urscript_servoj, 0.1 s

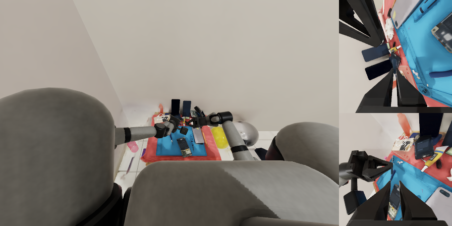R joints 7 18 -1 -117 10 69 -57, 493 -73 126, 24 81 -53, 54 -56 -63, 20. L joints -34 36 -74 -98 -41 25 -13, 515 3 108, 64 -43 -64, -53 37 -76, 6. Torso joints 256. Base. Camera 64 61 667, 71 0 -71, 0 -100 0
servoj([0.1167, 0.3227, -0.0175, -2.0341, 0.1661, 1.1973, -0.9996]) # right
rq_move(199) # right
servoj([-0.5961, 0.6344, -1.2908, -1.7113, -0.7179, 0.4307, -0.2201]) # left
rq_move(237) # left
set_torso([0.256])
set_base([0.000, 0.000, 0.0000])

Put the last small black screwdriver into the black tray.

servoj([0.1202, 0.3227, -0.0175, -2.0370, 0.1661, 1.1973, -0.9996]) # right
rq_move(196) # right
rq_move(252) # left
set_base([0.000, 0.000, 0.0004])
